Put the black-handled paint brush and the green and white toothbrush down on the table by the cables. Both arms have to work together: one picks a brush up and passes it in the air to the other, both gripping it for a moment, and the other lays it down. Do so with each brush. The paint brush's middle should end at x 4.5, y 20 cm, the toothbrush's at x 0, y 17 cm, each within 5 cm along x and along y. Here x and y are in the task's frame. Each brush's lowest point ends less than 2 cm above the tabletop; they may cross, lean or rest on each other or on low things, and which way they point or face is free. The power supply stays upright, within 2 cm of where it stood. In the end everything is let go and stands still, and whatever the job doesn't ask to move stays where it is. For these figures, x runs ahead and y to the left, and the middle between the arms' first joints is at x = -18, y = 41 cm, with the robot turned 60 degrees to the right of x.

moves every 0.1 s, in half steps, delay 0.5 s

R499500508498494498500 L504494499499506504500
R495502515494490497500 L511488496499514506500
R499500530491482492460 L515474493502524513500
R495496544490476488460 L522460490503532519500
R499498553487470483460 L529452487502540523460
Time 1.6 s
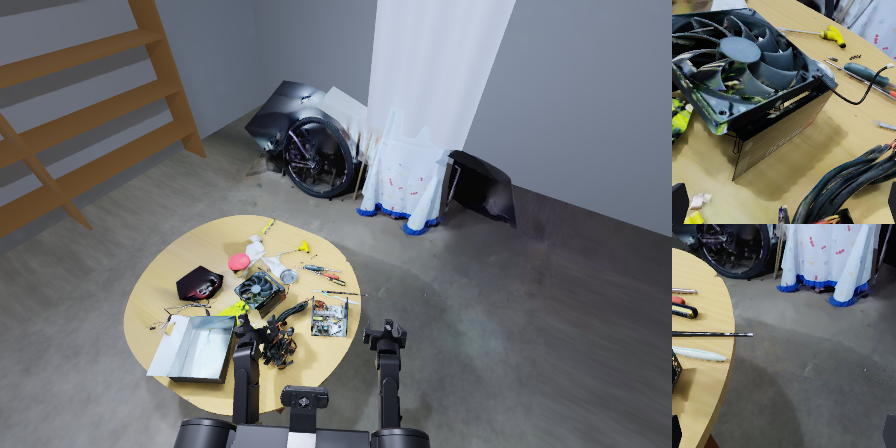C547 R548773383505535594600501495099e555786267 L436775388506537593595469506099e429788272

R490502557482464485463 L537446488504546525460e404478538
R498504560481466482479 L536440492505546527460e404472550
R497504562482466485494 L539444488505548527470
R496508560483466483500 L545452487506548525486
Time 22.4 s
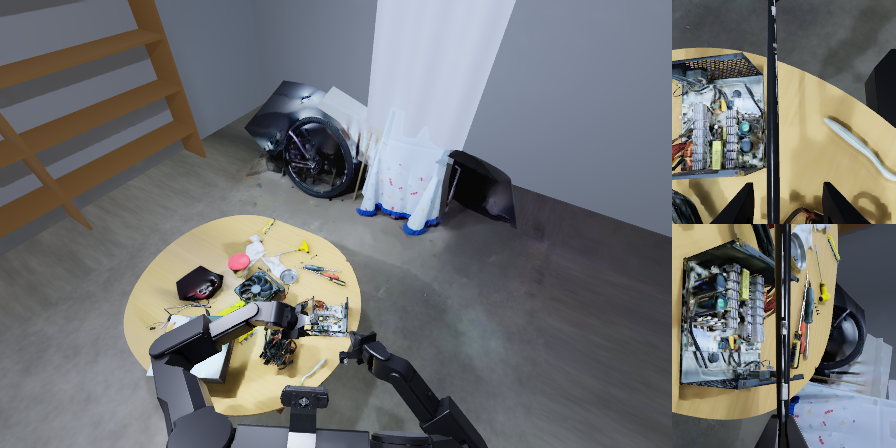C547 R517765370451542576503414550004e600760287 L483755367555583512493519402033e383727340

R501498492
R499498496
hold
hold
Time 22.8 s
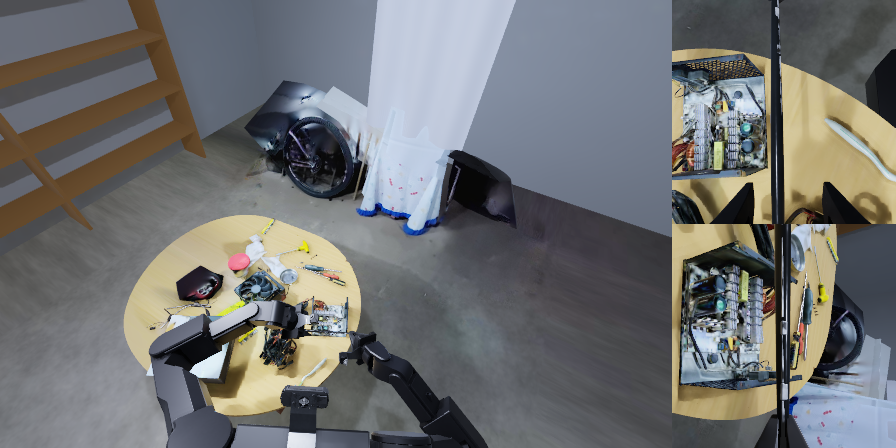C547 R517765370451542576503413550004e600760287 L483755367555582512493519402033e383726341

hold
hold
L513516504
L525534508
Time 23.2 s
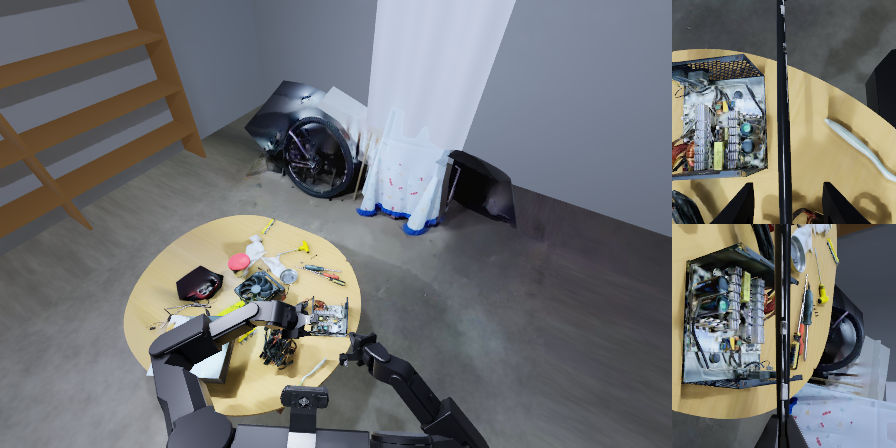C547 R517765369450542576503413550004e600759287 L483755367555582512493519402033e383726341

L533548508498500502493
L536554504496500501493
L526554500
L519548495494498501500
L511532498
L509526493
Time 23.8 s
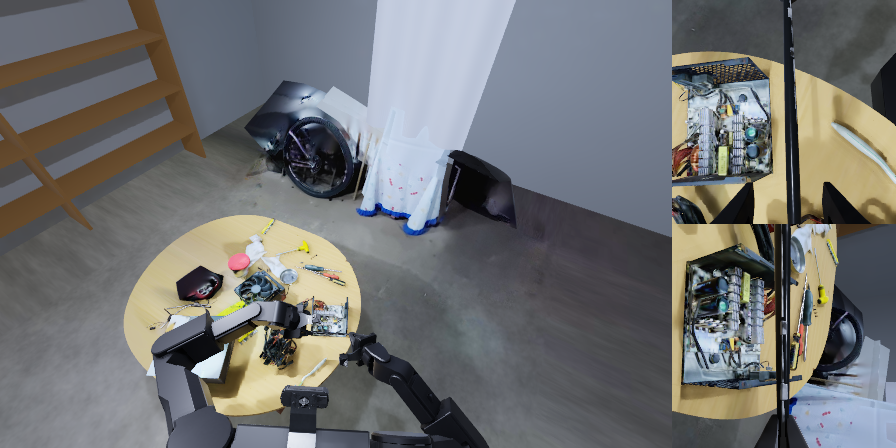C547 R517765369450542576503413550004e600759287 L487757369556582514492521403031e385728342

L505522495
L505520493
L506518491496500499474
L506518491496502499474
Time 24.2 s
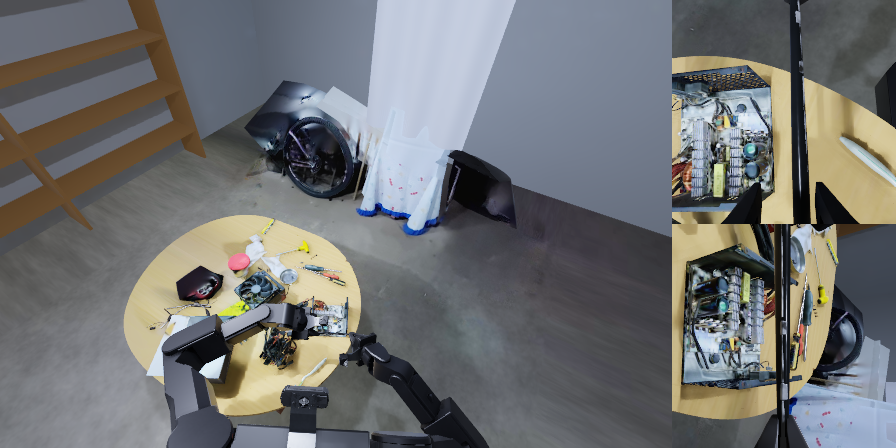C547 R517765369450542576503413550004e600759287 L490763370555582514493521402026e389731343

L503516492496500501488
L503516496498500502494
L503514494498500500494
L503510496498500500494
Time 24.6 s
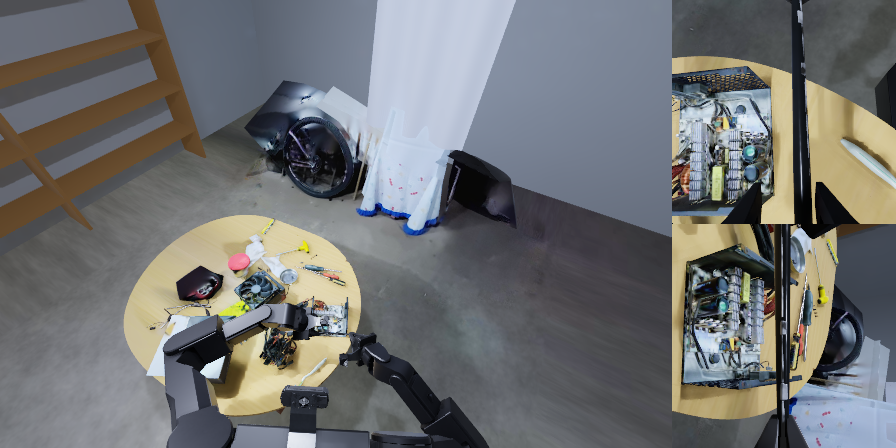C547 R518764369451542577503413549004e600759287 L491763370556582513493521402013e390731343

L500506498
hold
hold
hold
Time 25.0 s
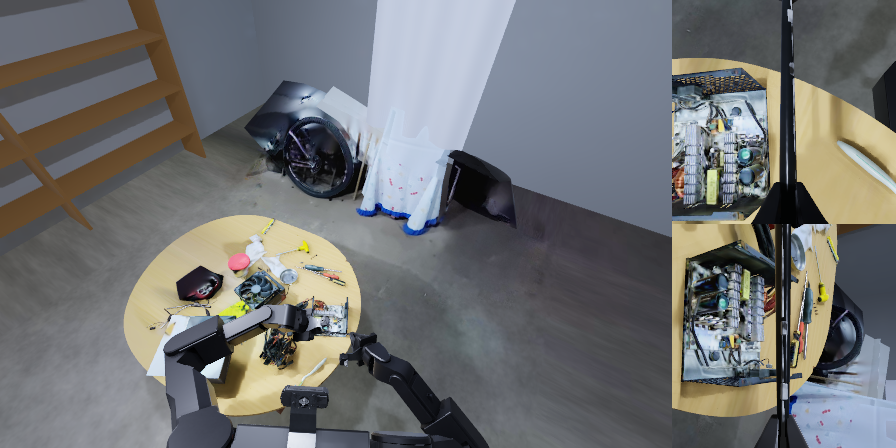C547 R518765369451543576502413550004e601759287 L491765370556582513493520402007e390732343

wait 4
R498500500500500502524
R498500500500500502524
R500502500498500500518
R506506503 L500494500
R506506503 L500494502
R506506503 L500494502
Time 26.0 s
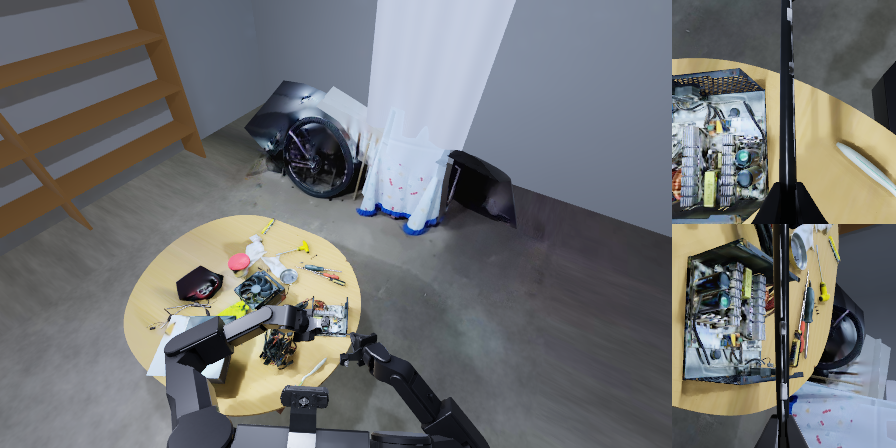C547 R518764369451542576503413550009e601759286 L491765370556582512493520402007e390733343

R504504503 L500494502
R515500496 L482494501
R528498491 L464496500
R552492479501502496500 L439506489498486500495
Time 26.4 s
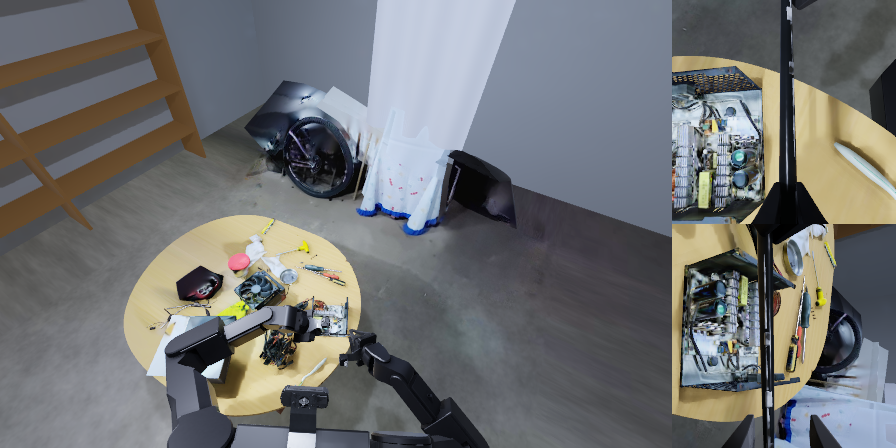C547 R517764369450541576503413549027e601759286 L491766370556582512493519402007e390733343

R569488465 L424512479498474500494
R565476450503500496533 L430530435490464496494
R558470445503500496533 L438542410489454496494
R542472446500500498520 L447544395487454496494
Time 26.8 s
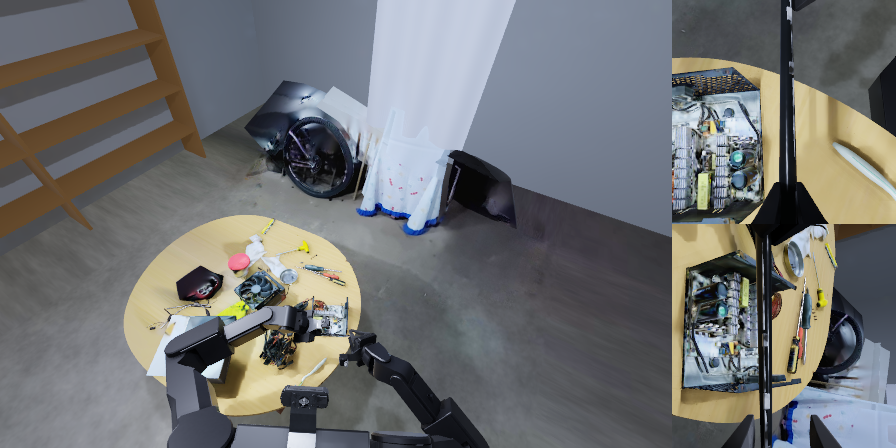C547 R518764368449541575504414550027e603757284 L490766369556582511491519402007e387733340

R528474456 L453542398485454493494
R515482472 L467556423487454492494e482564406
R509488481 L476576439487454494494e501572411
R506492491 L489582458485458495495
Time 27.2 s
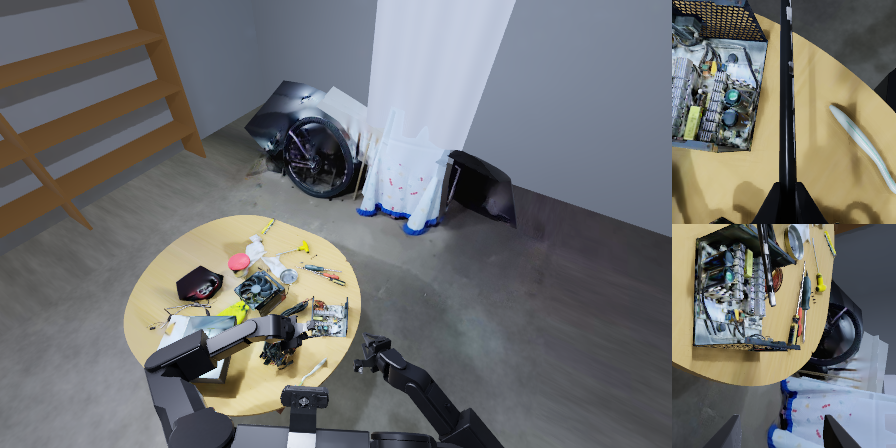C547 R531761360450542576503414550056e611748275 L476772363552582524522514403007e377738329

R503496494 L505574472487466494494
R501498496 L508564487495482495495
R503498496 L498568489496496501495
R503498496 L490552496
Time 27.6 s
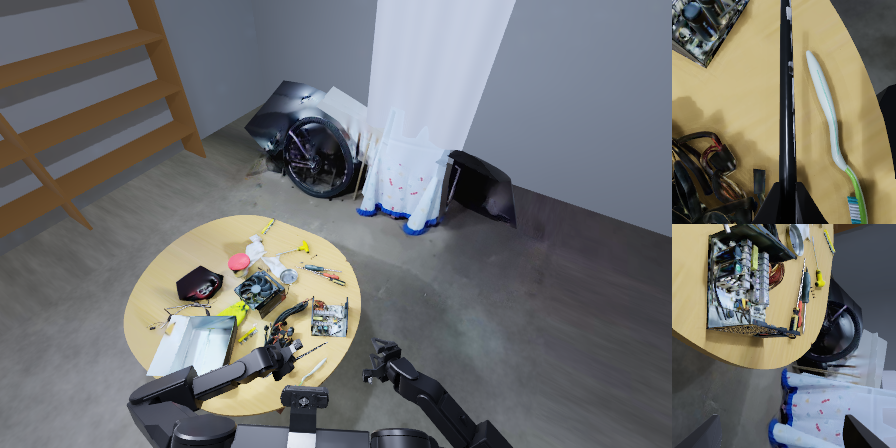C547 R534757355451542576503413550060e616741268 L467785349543583535557505418007e373749312

R503498496 L492540499
L496528497
L497522495
L499516494
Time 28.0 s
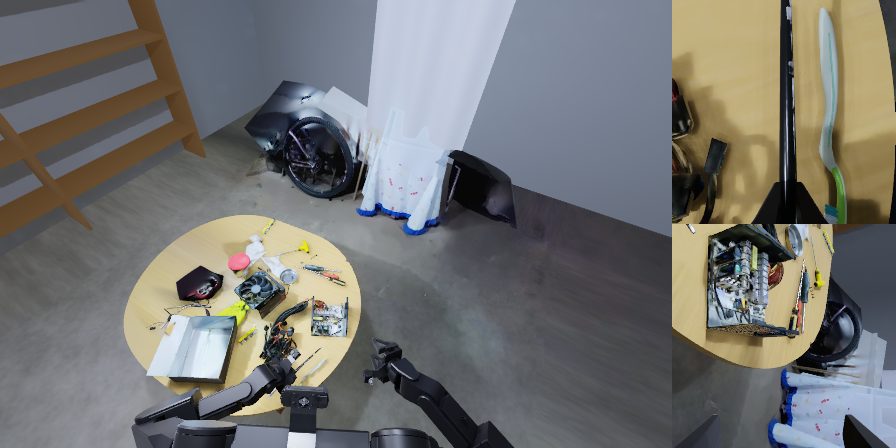C547 R535757354451542576503413550060e617740267 L469796346542583538568499427007e375758303

L499516492
L501514494
L499514494
L501510494
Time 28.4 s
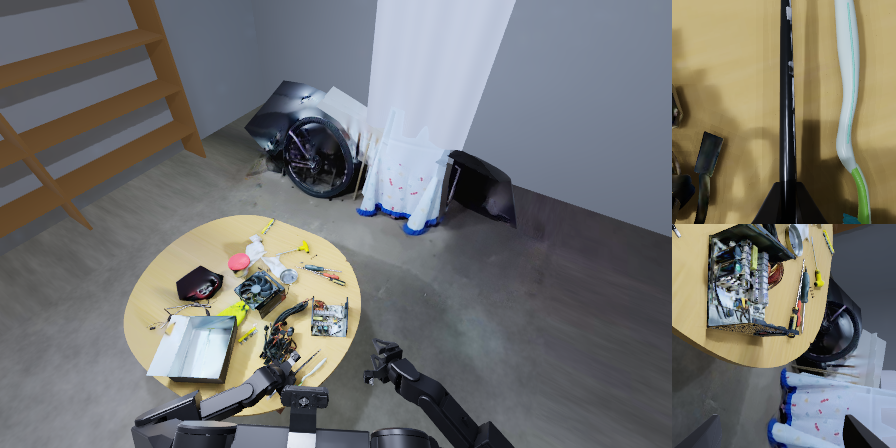C547 R535757354451542576503413550060e617740267 L467801347540583538568500427007e375758302

L499510494
L501508494
L501508494
L501508494
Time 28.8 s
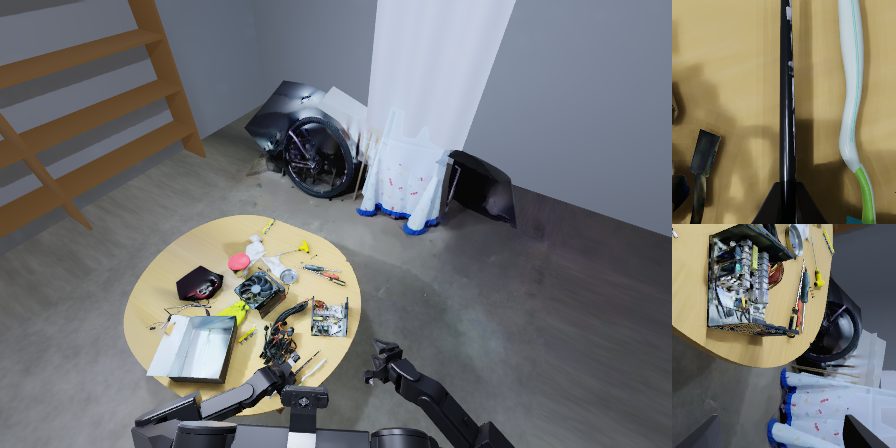C547 R535757354451542576503413550060e617740267 L468802347540583538568500427007e376758302

L499508494
L499506496
L500504498
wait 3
L500502498498500500516
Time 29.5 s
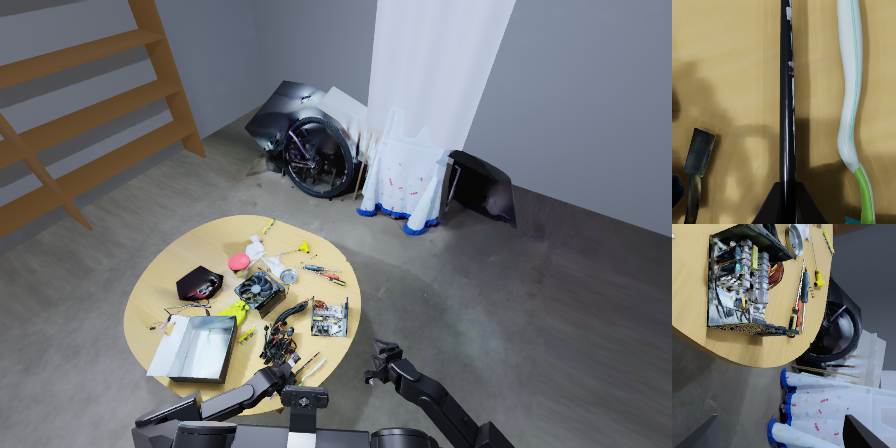C547 R535757354451542576503413550060e617740267 L468803346540584537568500427007e376759302

L500502498500500500516
L500500500500500500513
L500496502
L499496504
L499494504
L499496504
L499484504
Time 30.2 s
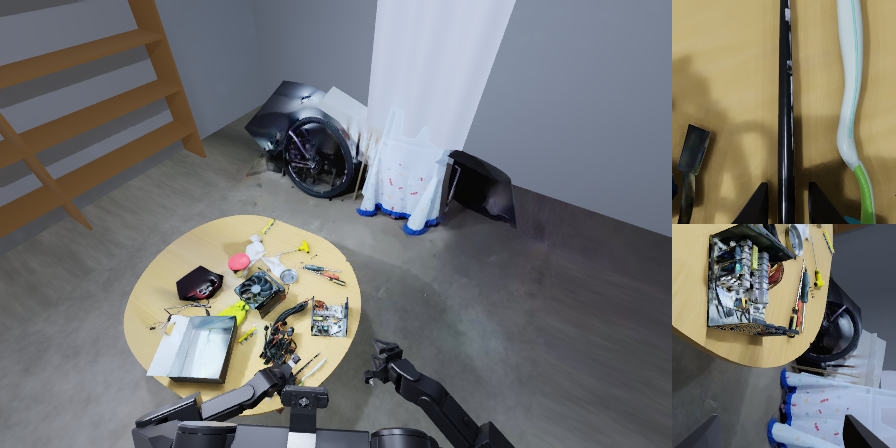C547 R535757354451542576503413550060e617740267 L468804345540584537568500427021e376759301

L499472504
L498446502
L498420502
L495390505507502495540
L485374504509500497540
L479388503509500497525
L488408498509504495506
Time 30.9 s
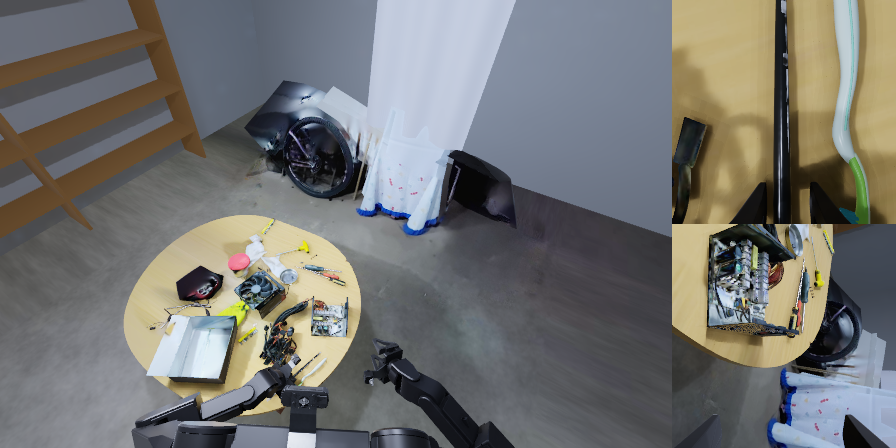C547 R535757354451542576503413550060e617740267 L467802344538586534568499427021e375758302

L486442502506502499500
L489458504506500499500
L491476507
L492482509
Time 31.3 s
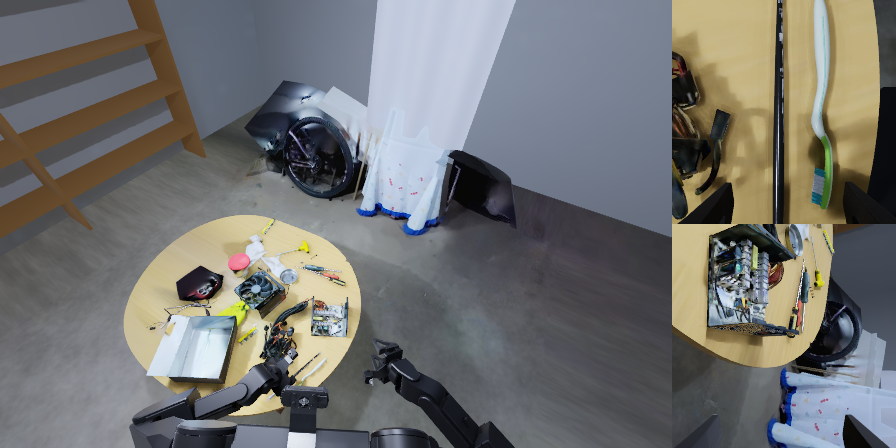C547 R535757354451542576503413550060e617740267 L466783342540585535568498427059e374756304

L492486511
L492486509
L492486509
L492486509
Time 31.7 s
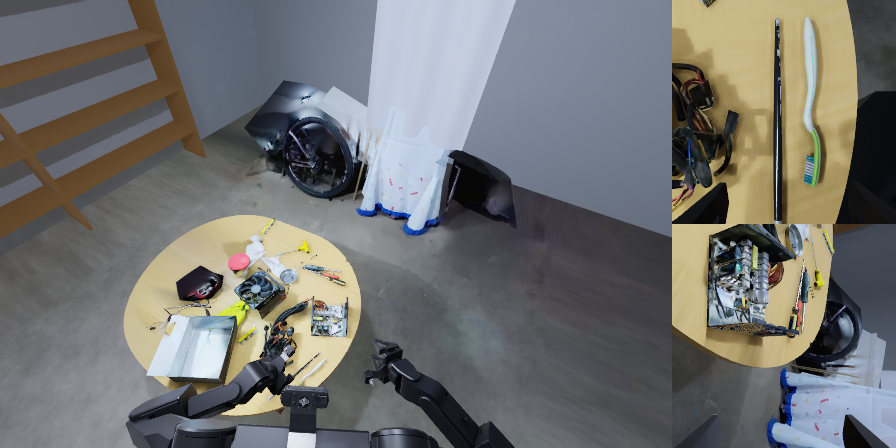C547 R535757354451542576503413550060e617740267 L465777341540585535568498427059e372753305

L495490507
L497494504
L500496502
hold
hold
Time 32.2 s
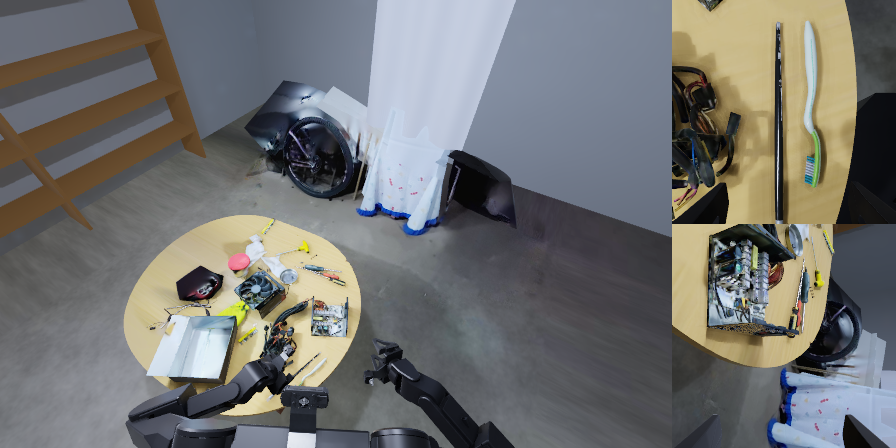C547 R535757354451542576503413550060e617740267 L464776342540584536568499427059e372753306

hold
hold
hold
hold
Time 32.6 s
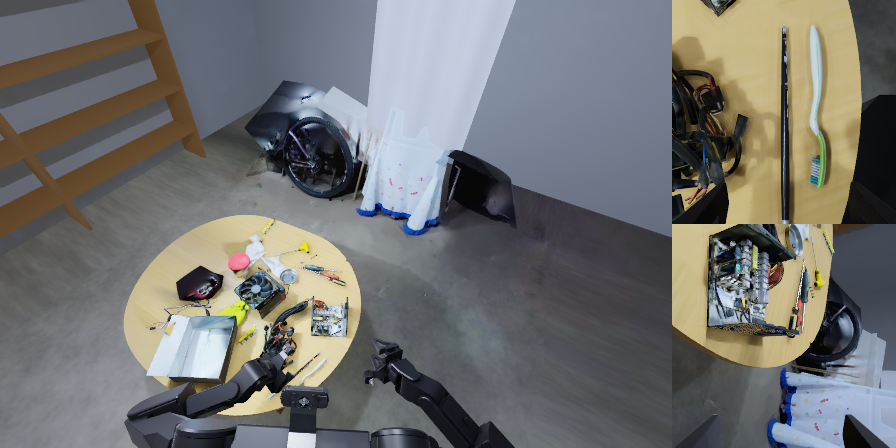C547 R535757354451542576503413550060e617740267 L464775342540584537568500427059e372752306

hold
hold
hold
hold
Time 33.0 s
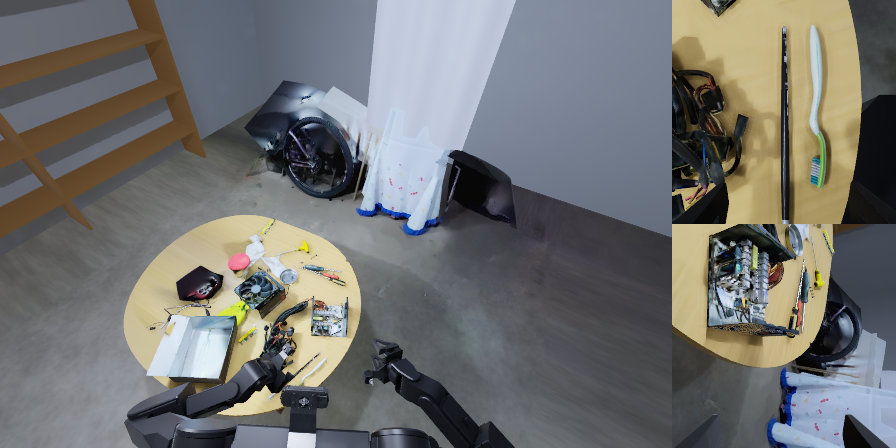C547 R535757354451542576503413550060e617740267 L464775342540584537568500427059e372752306

hold
hold
hold
hold
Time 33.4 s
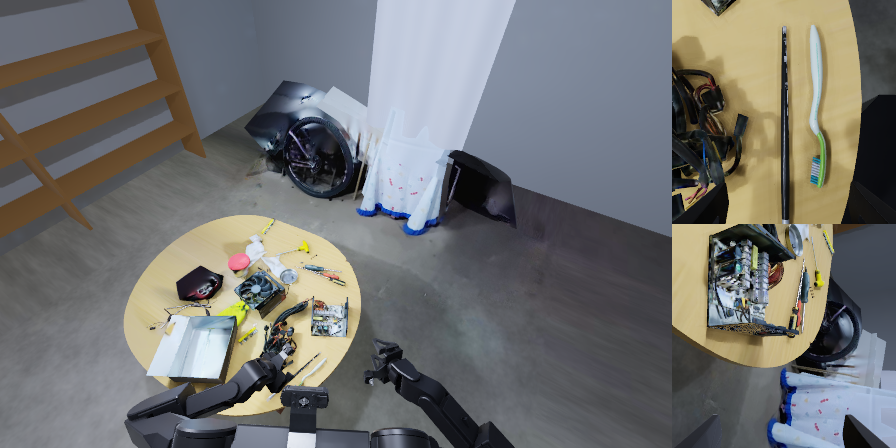C547 R535757354451542576503413550060e617740267 L464775342540584537568500427059e372752306

done
